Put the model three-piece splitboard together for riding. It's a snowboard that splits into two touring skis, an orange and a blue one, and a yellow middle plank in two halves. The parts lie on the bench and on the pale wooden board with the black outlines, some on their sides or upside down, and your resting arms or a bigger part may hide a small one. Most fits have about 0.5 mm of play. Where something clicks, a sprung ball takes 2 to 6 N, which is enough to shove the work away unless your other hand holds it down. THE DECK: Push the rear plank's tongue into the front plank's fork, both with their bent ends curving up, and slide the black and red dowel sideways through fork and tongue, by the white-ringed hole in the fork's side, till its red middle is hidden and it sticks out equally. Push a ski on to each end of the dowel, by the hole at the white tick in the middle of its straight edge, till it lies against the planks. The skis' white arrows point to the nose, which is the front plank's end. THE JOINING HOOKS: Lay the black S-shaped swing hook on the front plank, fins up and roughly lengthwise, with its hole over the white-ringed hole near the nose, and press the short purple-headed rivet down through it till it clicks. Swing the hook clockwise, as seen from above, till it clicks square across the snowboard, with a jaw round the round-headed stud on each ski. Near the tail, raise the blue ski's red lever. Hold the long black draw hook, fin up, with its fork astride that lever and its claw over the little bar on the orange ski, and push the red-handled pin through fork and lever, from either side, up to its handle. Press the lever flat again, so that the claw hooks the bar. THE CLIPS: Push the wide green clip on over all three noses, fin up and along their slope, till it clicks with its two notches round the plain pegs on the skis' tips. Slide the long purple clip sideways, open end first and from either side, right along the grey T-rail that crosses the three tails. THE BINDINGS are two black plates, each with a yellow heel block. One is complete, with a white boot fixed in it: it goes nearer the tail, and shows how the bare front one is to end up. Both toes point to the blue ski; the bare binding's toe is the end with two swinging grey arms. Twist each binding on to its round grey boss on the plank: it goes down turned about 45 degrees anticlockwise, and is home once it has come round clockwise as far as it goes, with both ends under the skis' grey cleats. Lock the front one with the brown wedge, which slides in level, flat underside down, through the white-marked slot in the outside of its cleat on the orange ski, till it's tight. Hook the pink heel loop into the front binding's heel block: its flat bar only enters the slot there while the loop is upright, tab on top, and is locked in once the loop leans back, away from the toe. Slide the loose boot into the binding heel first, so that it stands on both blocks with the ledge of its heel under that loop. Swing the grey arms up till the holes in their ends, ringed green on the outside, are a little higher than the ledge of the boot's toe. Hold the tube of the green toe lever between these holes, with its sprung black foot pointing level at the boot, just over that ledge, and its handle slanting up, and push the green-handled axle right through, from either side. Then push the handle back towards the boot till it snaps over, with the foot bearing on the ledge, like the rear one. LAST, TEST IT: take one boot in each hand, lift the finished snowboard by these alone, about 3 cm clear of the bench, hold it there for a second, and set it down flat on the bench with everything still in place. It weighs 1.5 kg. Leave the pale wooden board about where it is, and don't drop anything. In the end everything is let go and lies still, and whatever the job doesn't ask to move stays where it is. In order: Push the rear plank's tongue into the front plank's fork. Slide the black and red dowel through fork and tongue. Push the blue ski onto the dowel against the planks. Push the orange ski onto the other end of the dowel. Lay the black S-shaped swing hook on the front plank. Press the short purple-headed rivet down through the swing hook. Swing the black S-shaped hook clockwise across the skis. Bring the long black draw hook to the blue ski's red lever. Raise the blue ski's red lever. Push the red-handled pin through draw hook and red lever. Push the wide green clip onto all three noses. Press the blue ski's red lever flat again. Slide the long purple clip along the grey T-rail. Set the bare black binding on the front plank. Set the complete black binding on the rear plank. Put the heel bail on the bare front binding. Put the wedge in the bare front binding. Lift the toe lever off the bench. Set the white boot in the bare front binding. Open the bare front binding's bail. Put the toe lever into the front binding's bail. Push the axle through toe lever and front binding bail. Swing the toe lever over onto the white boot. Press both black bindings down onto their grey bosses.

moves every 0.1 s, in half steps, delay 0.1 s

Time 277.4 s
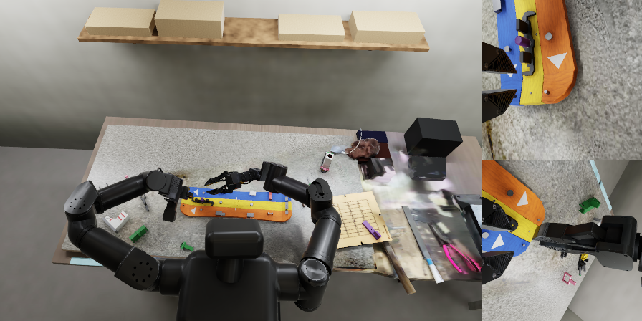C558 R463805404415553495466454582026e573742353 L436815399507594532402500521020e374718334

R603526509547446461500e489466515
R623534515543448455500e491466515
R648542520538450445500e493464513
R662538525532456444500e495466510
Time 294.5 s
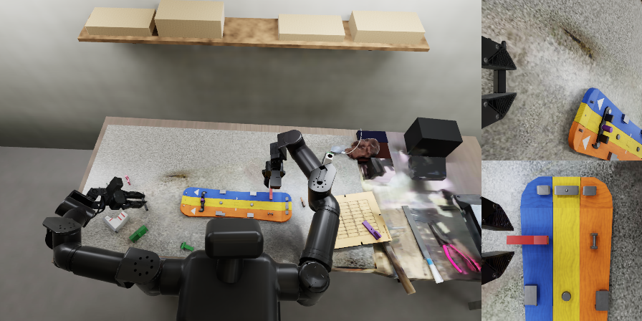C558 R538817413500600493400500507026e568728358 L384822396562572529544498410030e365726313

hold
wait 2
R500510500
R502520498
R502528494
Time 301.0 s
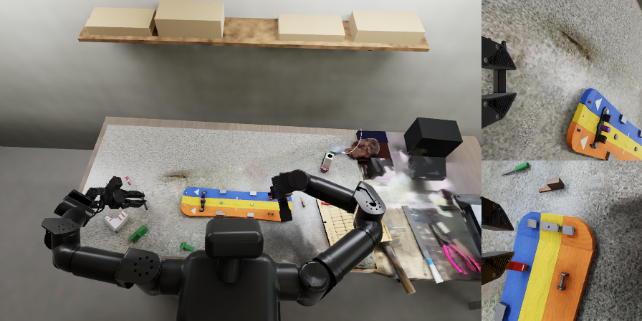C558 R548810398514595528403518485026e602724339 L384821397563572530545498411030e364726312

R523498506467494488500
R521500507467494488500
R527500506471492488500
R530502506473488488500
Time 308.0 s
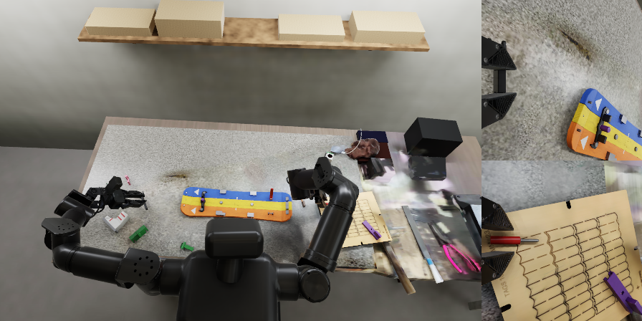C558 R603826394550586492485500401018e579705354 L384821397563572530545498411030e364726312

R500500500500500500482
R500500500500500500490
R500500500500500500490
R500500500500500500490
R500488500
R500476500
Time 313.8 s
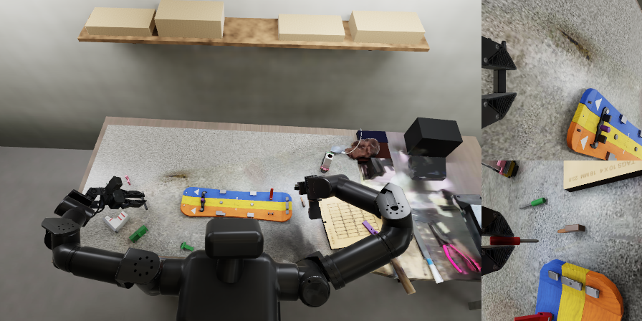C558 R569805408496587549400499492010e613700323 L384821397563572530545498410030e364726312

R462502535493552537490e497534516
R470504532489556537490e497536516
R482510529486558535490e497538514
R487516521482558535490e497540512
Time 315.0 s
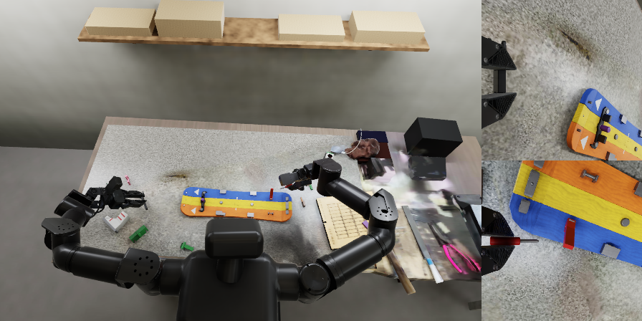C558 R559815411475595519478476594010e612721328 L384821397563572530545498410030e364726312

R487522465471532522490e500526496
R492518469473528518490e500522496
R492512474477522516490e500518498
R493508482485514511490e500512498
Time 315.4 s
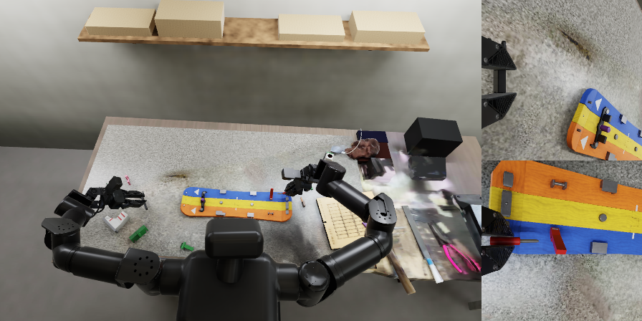C558 R556819404464593506502494600010e612726327 L384821397563572530545498410030e364726312

R495506488490508505490e500508500
R498504494496504502490e500504500
hold
hold
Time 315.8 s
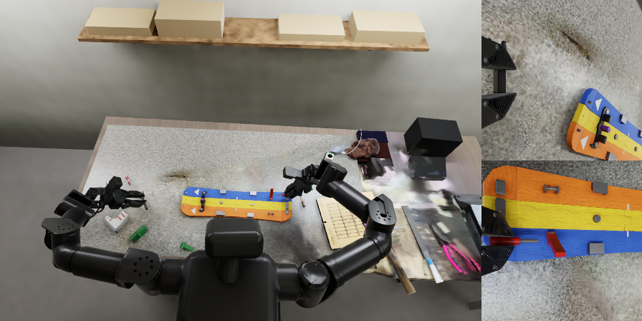C558 R556820403461592503507500600010e611727327 L384821397563572530545498410030e365726312

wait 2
L521496517e503498508
L580484554504502494490e510498529
L666464600509508487490e522496561
L747442623511514483490e536492590
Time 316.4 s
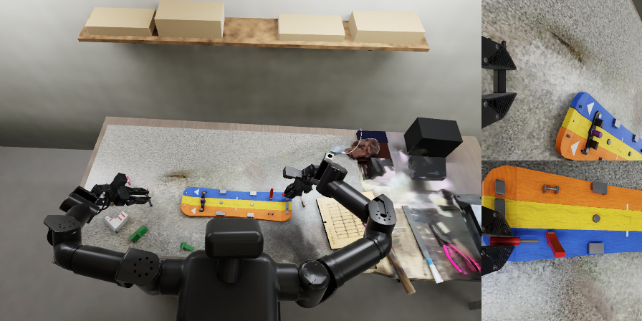C558 R555820402460592503507500600010e612727327 L393820404564570531545498411030e366725316

L812422608511520481490e552484609
L708444555507516487490e537488570
L724440520503520492490e545482573
L778438492500522498490e567472589
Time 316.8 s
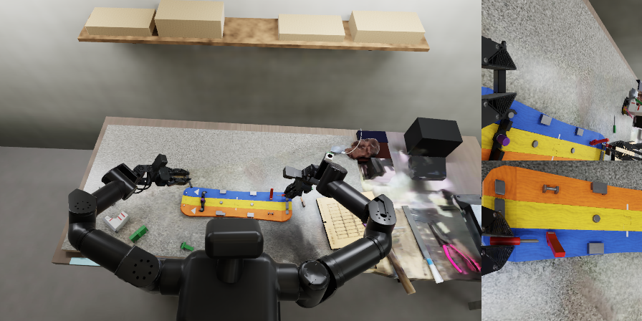C558 R555820402460592503507500600010e612727327 L442809422572563529539498408030e375722334

L735436479504526496490e555476572
L708444443504526500490e561470564
L719462400501526512490e577462571
L680460407502530506490e562470556
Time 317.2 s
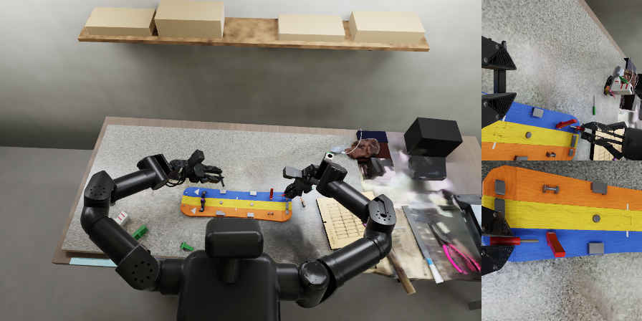C558 R555820402460592503507500600010e612727327 L485800415575563519525499403030e384718345

L637468402505528508490e559470544
L620490383503524518490e565466541
L623482365505530516490e569464541
L566488415507520510490e544476523
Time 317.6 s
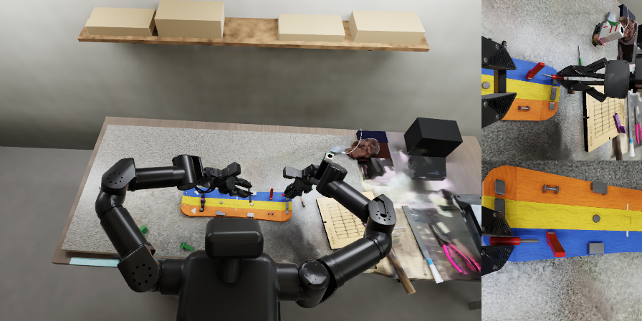C558 R555820402460592503507500600010e612727327 L514795393572569507507503400030e397712355

L524496464502510504490e519490509
L505498492
hold
hold
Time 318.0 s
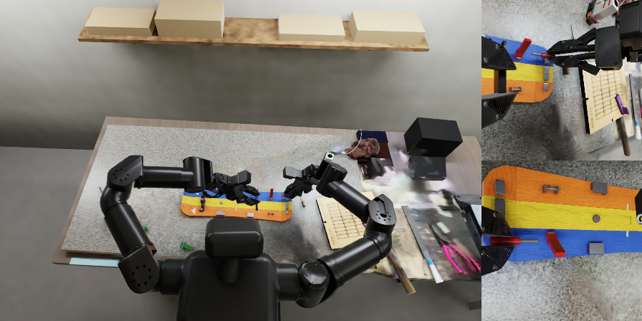C558 R555820402460592503507500600010e612727327 L519794385570571503500504400030e402710358

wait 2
L512514503e513512507
L537552507504504500490e537542519
L566596501504508500490e564580530
L585622484502510500490e582606528
L588616468500508498490e579608516
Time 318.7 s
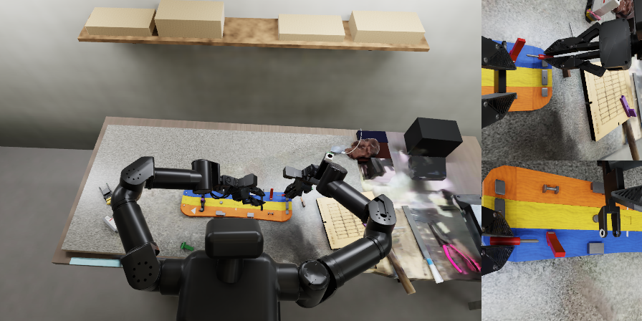C558 R555820402460592503507500600010e612727327 L528805388570571504497509400030e410718361

L566582465498506496490e556580504
L530538478e526538500
L508512493
hold
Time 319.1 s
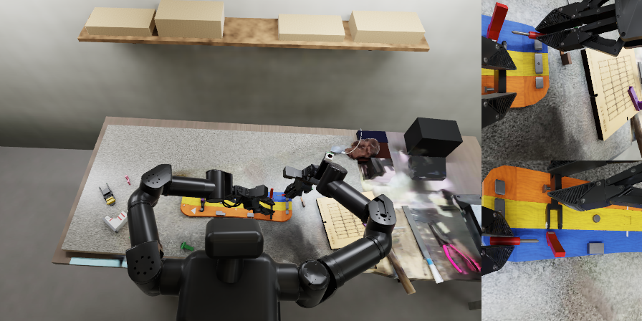C558 R555820402460592503507500600010e612727327 L538818384571570502494509401030e419731363

L500502496
L500502496
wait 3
L500506500
L500508502500500502490
L498510504
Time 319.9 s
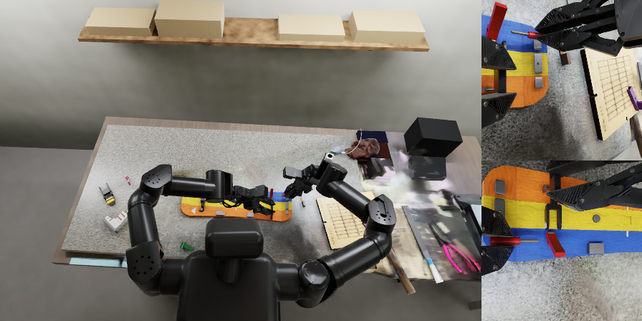C558 R555820402460592503507500600010e612727327 L538819384571570502494509401030e419731363

L500510504
L500508504
L500510502500500504490
L500510502
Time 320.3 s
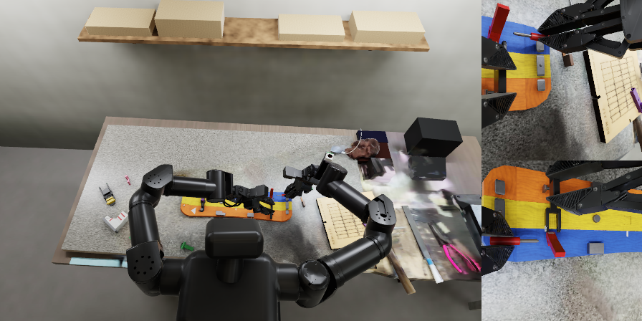C558 R555820402460592503507500600010e612727327 L538820385570571502494509401030e420732363

L500508502
L498508506
L498508502
L500506500
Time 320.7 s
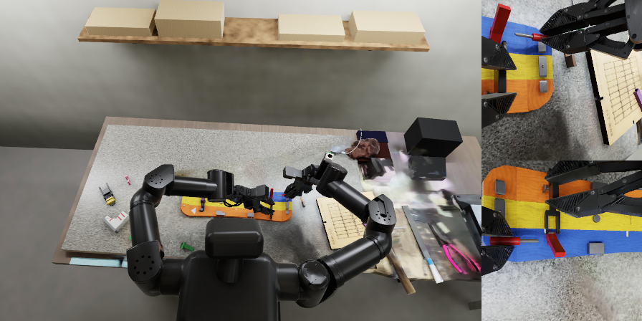C558 R555820402460592503507500600010e612727327 L538821386570572502494509401030e421732363

hold
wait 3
R498502500 L498502502502500502490
R496506500 L498502504
R496508500 L500500506
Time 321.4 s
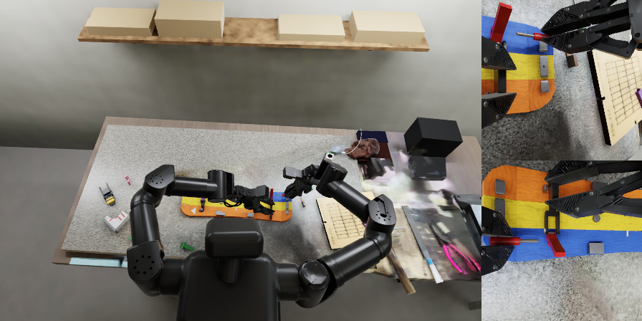C558 R555820402460592503507500600010e611727327 L538822386569572502493509401030e422732363

R494506498 L501498508
R494504500 L501498508
R494504500 L500498506
R496506500 L500498506
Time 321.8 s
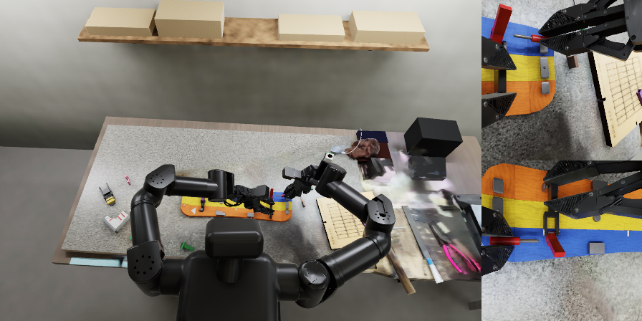C558 R555821403460592503507500600010e611728327 L538822386569572502493510401030e422732363

R496506498 L501498508
R496504498 L499498508
R496502498 L499498508
R494502500 L501498510
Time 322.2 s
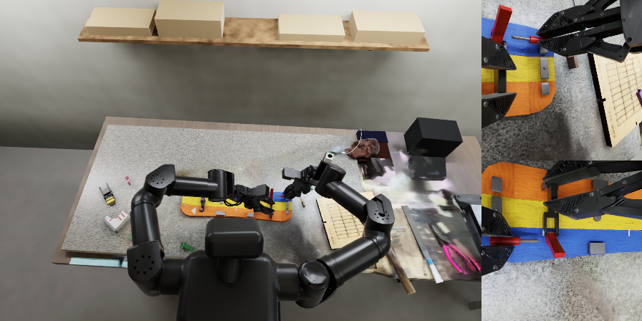C558 R555822403460592503507500600010e611728328 L538822387569572502493509401030e422732363

R494504500 L501498510
R496504500 L499498510
L499498510
L499500510
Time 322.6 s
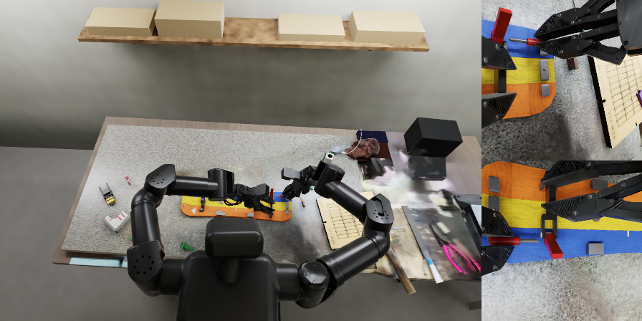C558 R554822402460592503507500600010e611728328 L538822387569572502493509401030e423732363

L501500510
L501500510
L499498510
L499500508
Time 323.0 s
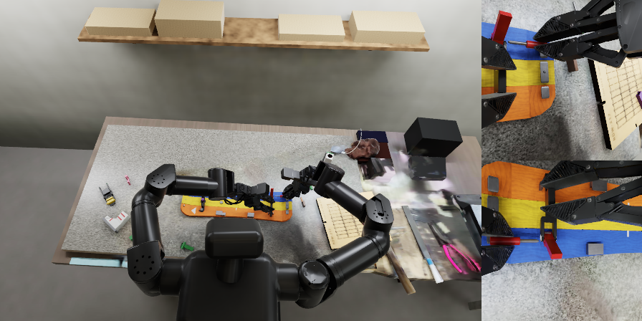C558 R554822403460592503507500600010e611728328 L539822388569572502493509401030e423732363

L499500508
L498500506
L498500504
L498500504
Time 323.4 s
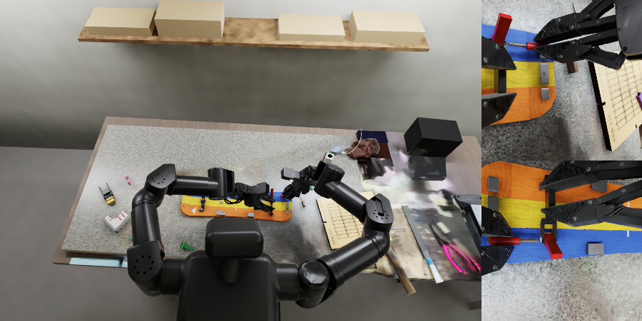C558 R554822403460592503507500600010e611728328 L539822389569572502493510401030e423732363

L498500504
L498500504
L498500504
hold
L500500504
R502500502 L500500504
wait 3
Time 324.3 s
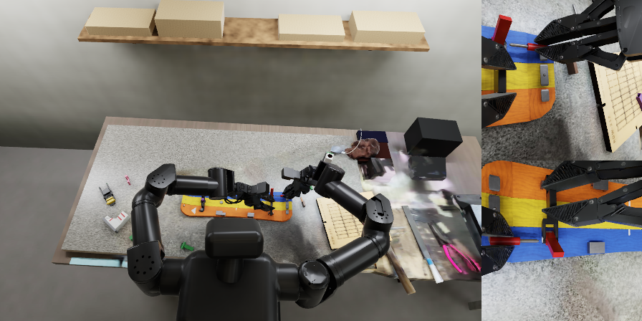C558 R554823403460592503508500600010e610729328 L539822390569572503493510401030e423732364

hold
R498500498500498502490
hold
R500502498
R498500500
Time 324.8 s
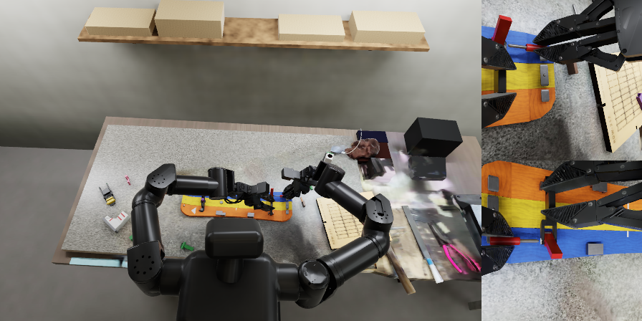C558 R554823403460591503507500600010e610729328 L539822390569572503493510401030e423732364

R498500500500500502490
hold
R498500500
hold
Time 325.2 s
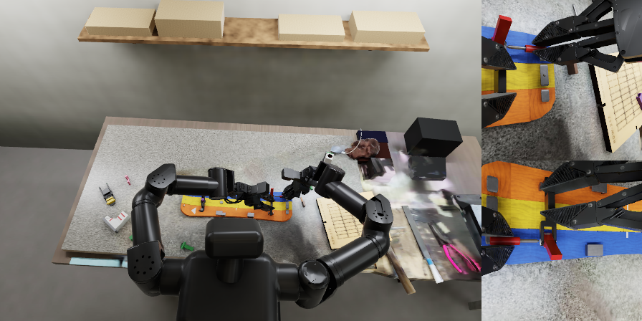C558 R553823402459591503506500600010e610729328 L539822390569572503493510401030e423732364

R496500502500500504490
R496500502
R496500502
R494498502500500502490
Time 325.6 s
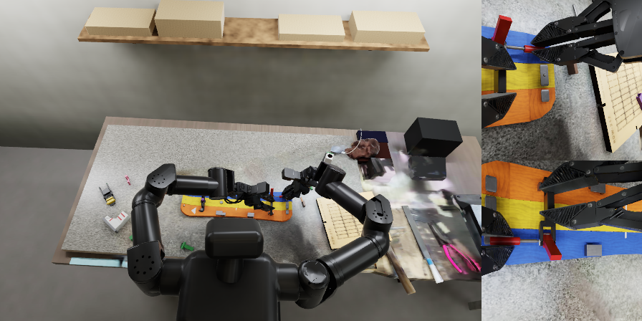C558 R553823402458591502506500600010e610729328 L539822390569572503493510401030e423732364

R494498502500500504490
R494500500
R494500500500500504490 Le496510496
R492500501 Le494510496
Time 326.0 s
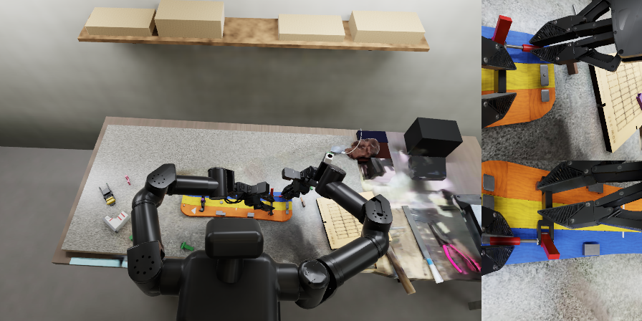C558 R552823403456590503507500600010e610730328 L539822390569572503493510401030e423732363

R494500498500500504490
R492500499
R494502498500500504490
R494500498
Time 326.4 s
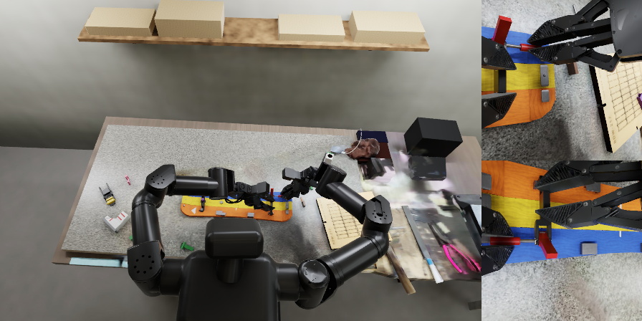C558 R551823403454589503507500600010e610730328 L539822390569572503493510401030e423733363

R494500498500500504490
R494500498500500506490
R496500498
hold
